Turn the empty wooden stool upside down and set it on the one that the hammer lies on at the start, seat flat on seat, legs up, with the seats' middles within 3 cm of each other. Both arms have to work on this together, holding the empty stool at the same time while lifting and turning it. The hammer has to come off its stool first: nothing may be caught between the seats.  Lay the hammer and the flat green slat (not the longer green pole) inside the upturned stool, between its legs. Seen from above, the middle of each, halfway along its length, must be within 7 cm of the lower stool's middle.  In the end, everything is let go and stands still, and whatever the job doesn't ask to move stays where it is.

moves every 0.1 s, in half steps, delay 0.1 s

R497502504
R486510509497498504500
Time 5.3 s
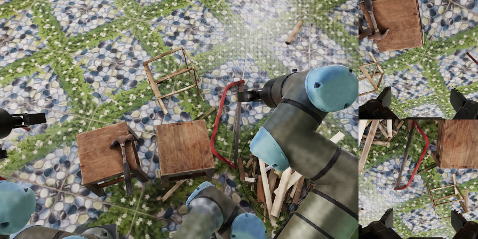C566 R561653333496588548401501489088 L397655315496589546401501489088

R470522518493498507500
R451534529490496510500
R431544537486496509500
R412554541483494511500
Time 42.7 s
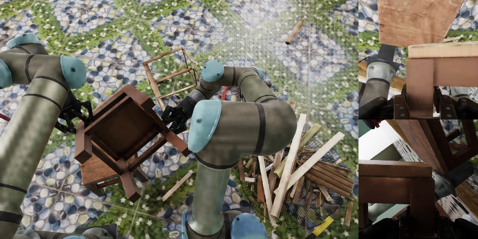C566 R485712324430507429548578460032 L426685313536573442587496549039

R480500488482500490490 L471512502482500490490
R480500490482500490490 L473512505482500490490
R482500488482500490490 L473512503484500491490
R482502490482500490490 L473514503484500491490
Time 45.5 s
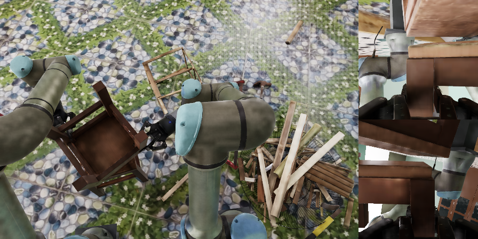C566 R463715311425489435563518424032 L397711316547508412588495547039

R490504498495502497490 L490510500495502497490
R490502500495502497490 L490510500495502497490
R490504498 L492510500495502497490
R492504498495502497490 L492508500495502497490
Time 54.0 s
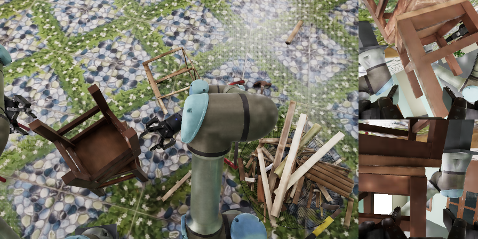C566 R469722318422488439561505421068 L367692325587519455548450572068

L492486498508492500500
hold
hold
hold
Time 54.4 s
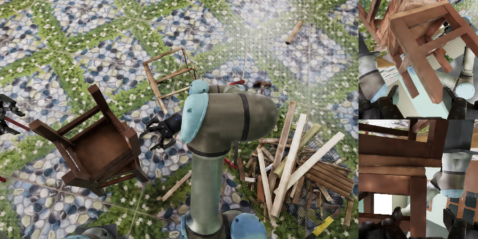C566 R469722318422488439561505421068 L365691325589521459545447572068

R502504500
R506510499504498499500
R513522498507494497500
R519534496511490494500
R525546497514488493500
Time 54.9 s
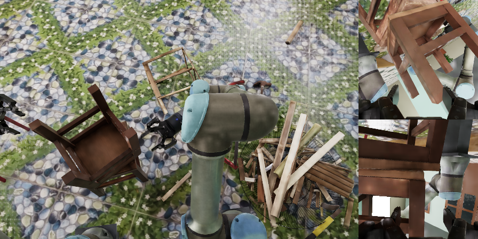C566 R470724318423491437562507422068 L366691325589521459545447572068

R531560498517486489500
R538570502519486486500
R544582507522484482500
R550590514525484478500
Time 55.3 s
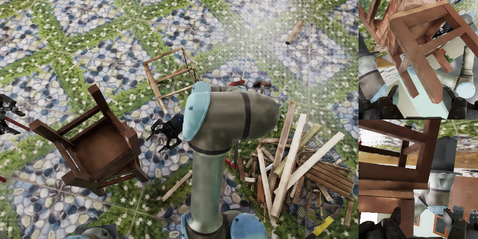C566 R476735318428504430570510429068 L366691325589521459545447572068

R555598521528484473500
R561604533531488469500
R565608544531490466500
R570608557534492462500
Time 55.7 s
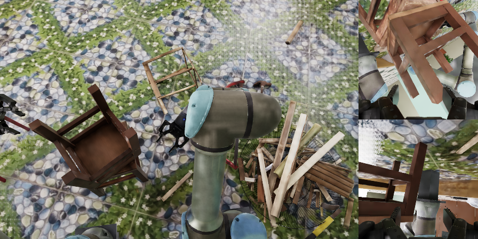C566 R488756324439533428578509438068 L366691325589521459545447572068

R576608568535496460500
R580602577537500459500
R582596588537504457500
R585584595537506457500
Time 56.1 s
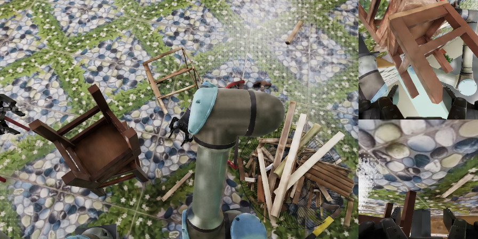C566 R500773336451560437580503441068 L366691325589521459545447572068

R588574601537510457500
R587562603537514459500
R585548603537518460500
R582536598534518464500
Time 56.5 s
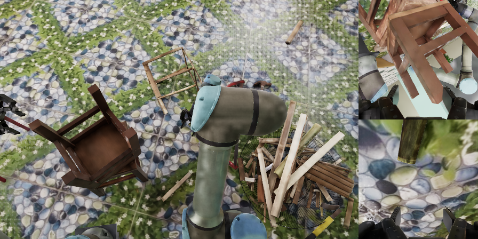C566 R516785356467584458576497435068 L366691325589521459545447572068

R579524594533520466500
R572516586531520469500
R566508577528520475500
R557502563522516480500
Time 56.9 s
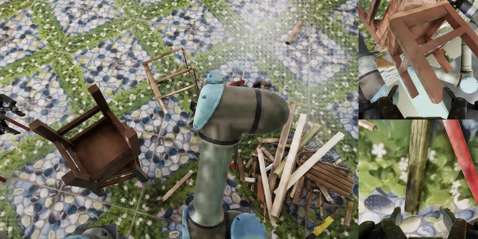C566 R532790375484597482565497424068 L366691325589521459545447572068

R545500550520514484500
R534498535515510487500
R520500520510506492500
R509500506
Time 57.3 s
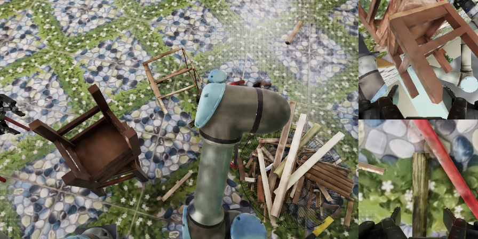C566 R538789382491599493560500420068 L366691325589521459545447572068

hold
hold
hold
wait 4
R500510500500500500482
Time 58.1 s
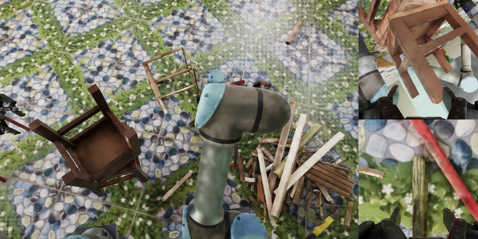C566 R539789383492599494559500419068 L366691325589521459545447572068

R498518500500500500482
R498526500498500500482
R498522500
R498516502
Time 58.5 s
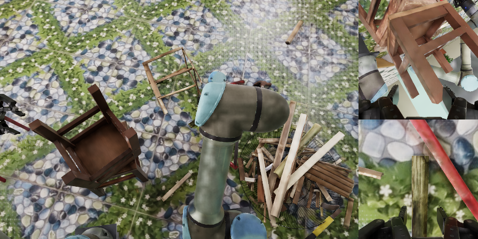C566 R539792382492599494559500419050 L366691325589521459545447572068

R498514502
R498514502
R498516502
R498514502
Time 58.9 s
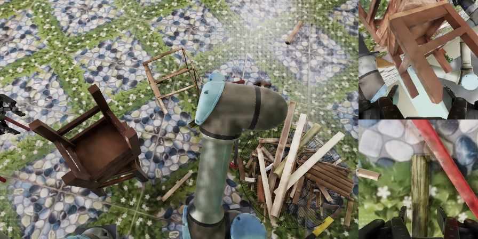C566 R539795382492599493559499419050 L366691325589521459545447572068

R498512502
R498510502
R498510502
R498510502
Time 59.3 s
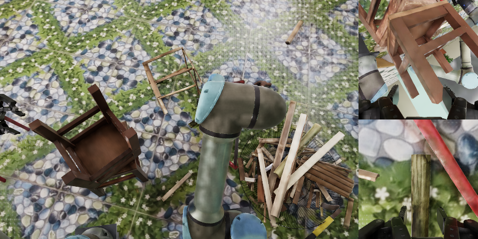C566 R539797382492599493559499419050 L366691325589521459545447572068

R498508502
R498506502
R498506502
R498506502
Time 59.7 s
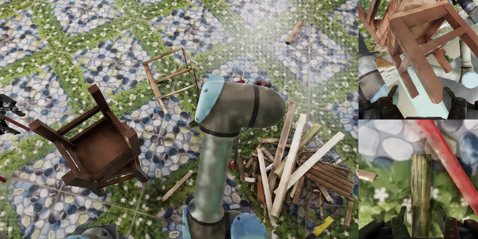C566 R539798382492599493559499419050 L366691325589521459545447572068

R498506502
R498506502
R498506502
R498506502
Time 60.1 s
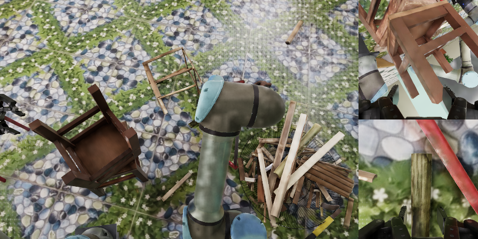C566 R538799382492599493559499419050 L366691325589521459545447572068

R498506502
R498504502
R498504502
R498504502
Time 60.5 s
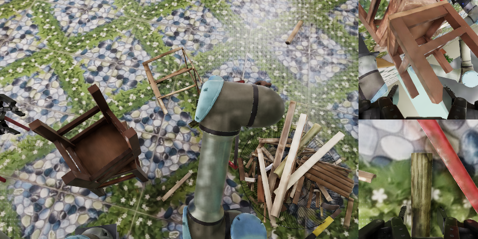C566 R538800382492599493559499419050 L366691325589521459545447572068

R498506502
R498504502
R498504502
hold
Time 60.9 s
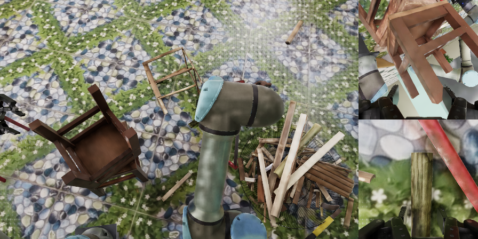C566 R538801382492599493559499419050 L366691325589521459545447572068

hold
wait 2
R500500502500502502473
R500500502500502502473
R500500500500500500474
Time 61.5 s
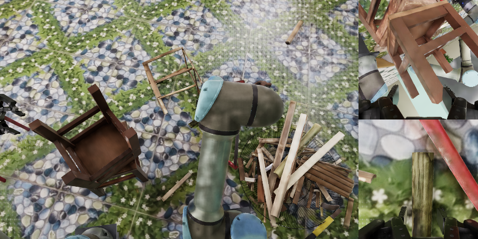C566 R538801383491599493559500419035 L366691325589521459545447572068

R500500498500500500489
R502498498500500500493
R502498500500500498493
R500498500500500500493
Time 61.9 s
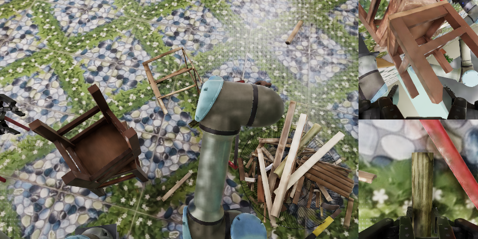C566 R538801383491599494559500419031 L366691325589521459545447572068

hold
hold
hold
hold
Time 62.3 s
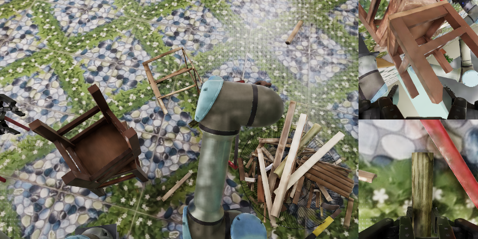C566 R538801383491599494559500419031 L366691325589521459545447572068

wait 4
R500488498500500500470
R500476498
R500470500
R500470502
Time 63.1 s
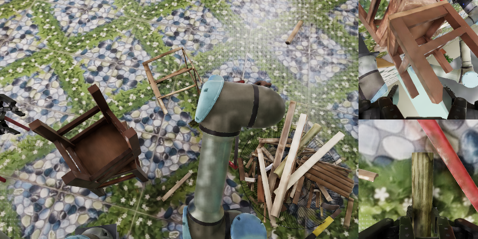C566 R538798383491599494559500419031 L366691325589521459545447572068

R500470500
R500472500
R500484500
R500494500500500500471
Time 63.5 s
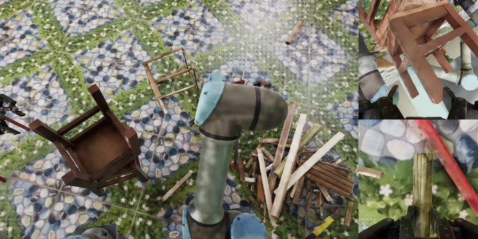C566 R538793383491599494559500419025 L366691325589521459545447572068

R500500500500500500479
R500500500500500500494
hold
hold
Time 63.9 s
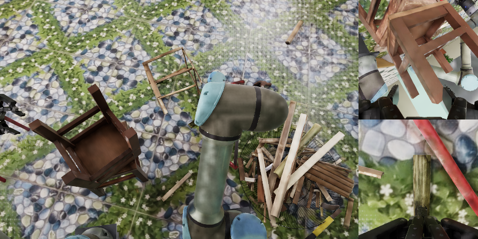C566 R538793383491599494559500419000 L366691325589521459545447572068

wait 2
R502506502506500493538
R504512503509500487538
R504518503511500484537
R502516500509500487526
